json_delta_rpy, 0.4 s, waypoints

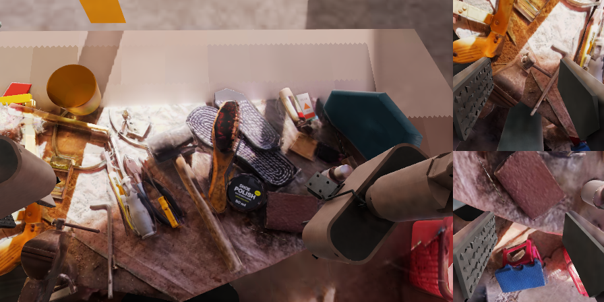R 351 -288 143, -1 0 -100, 67 -74 0, 50. L 381 152 163, 0 6 -100, 46 -89 -5, 50. Camera 322 -100 651, 26 -8 -96, -6 -100 7

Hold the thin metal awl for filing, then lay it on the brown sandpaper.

{"right": {"position": {"x": -12.2, "y": 24.5, "z": -22.6}, "rotation": {"roll": 0.1, "pitch": -0.3, "yaw": 9.7}, "grip": 0.52}, "left": {"position": {"x": -19.9, "y": -58.7, "z": -23.7}, "rotation": {"roll": 1.1, "pitch": 1.1, "yaw": -3.7}, "grip": 0.53}}
